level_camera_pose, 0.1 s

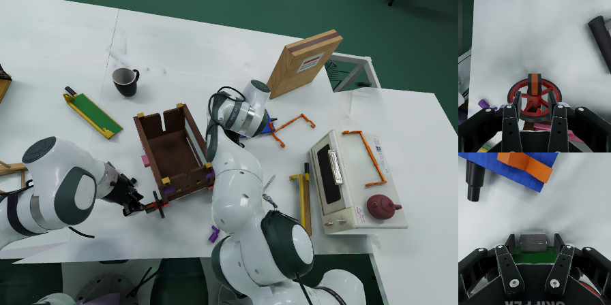R 135 859 434, -19 96 -18, 67 -1 -74, 64. L -136 767 173, 43 90 -8, -41 27 87, 39. Camera 868, 17 89 43, 98 -19 0
R534715359481596482567499426064 L466692293543590492459527587039

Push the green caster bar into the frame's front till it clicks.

R534715359481596482567499426060 L466692293543590493459527587038
